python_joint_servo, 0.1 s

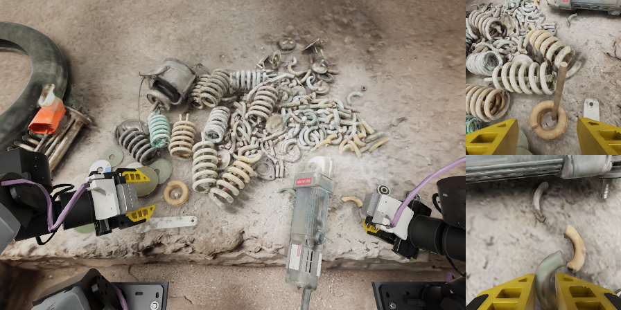R joints 19 36 13 -35 -15 -46, 157 -210 50, 41 42 -81, 89 -40 24, 14. L joints 24 62 29 -56 60 107, 186 237 124, 37 -79 -50, -93 -26 -27, 44. Camera 40 77 582, 45 0 -89, 0 -100 0
right.servo_j([0.335, 0.621, 0.231, -0.610, -0.261, -0.806])
right.gripper.move(0.014)
left.servo_j([0.423, 1.085, 0.510, -0.970, 1.048, 1.861])
left.gripper.move(0.044)

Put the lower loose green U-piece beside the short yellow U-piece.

right.servo_j([0.362, 0.778, 0.275, -0.583, -0.226, -0.717])
right.gripper.move(0.000)
left.gripper.move(0.045)
